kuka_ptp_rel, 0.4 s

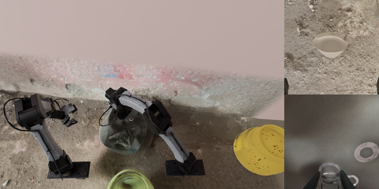R joints 48 137 115 -70 0 0, 300 28 275, -3 -3 -100, 75 -66 0, 19. L joints 26 128 62 -19 29 78, 355 394 165, 28 -40 -87, -80 -59 1, 97. Camera -149 -49 1232, 54 -3 -84, -2 -100 3

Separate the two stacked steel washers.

R: PTP_REL {A1 0.04, A2 0.04, A3 -0.29, A4 0.39, A5 0.00, A6 0.04}
R: GRIP(17.4)
L: GRIP(98.1)
